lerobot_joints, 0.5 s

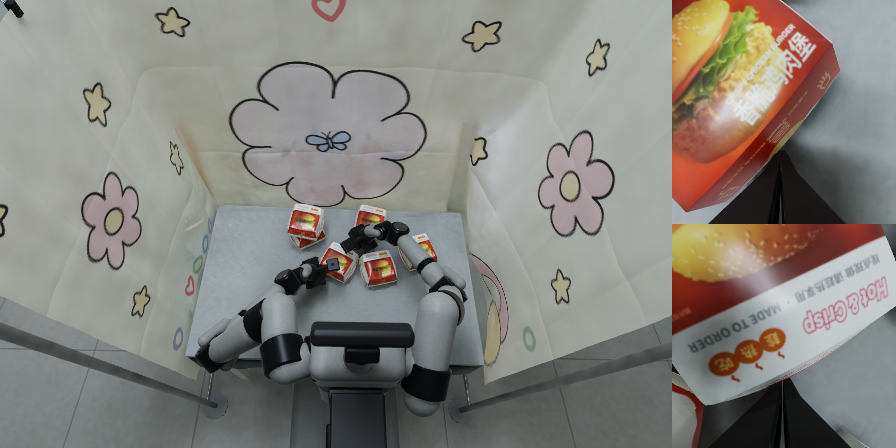R joints -28 19 -39 -72 -35 -17 -67, 480 -13 36, -7 43 -90, 79 57 21, 1. L joints 7 52 -28 -130 -17 35 -46, 369 90 33, 23 -49 -84, -97 -22 -14, 0. Camera -169 44 1326, 51 1 -86, 2 -100 0
{"right_j1.pos": -28.1, "right_j2.pos": 19.3, "right_j3.pos": -39.4, "right_j4.pos": -71.9, "right_j5.pos": -35.1, "right_j6.pos": -17.0, "right_j7.pos": -67.0, "right_grip.pos": 1, "left_j1.pos": 7.0, "left_j2.pos": 52.3, "left_j3.pos": -28.3, "left_j4.pos": -130.3, "left_j5.pos": -16.9, "left_j6.pos": 34.8, "left_j7.pos": -45.7, "left_grip.pos": 0}

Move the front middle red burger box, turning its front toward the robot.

{"right_j1.pos": -28.6, "right_j2.pos": 20.6, "right_j3.pos": -40.3, "right_j4.pos": -75.2, "right_j5.pos": -32.6, "right_j6.pos": -15.5, "right_j7.pos": -68.4, "right_grip.pos": 1, "left_j1.pos": 6.6, "left_j2.pos": 53.5, "left_j3.pos": -28.0, "left_j4.pos": -132.6, "left_j5.pos": -15.6, "left_j6.pos": 35.9, "left_j7.pos": -45.9, "left_grip.pos": 2}
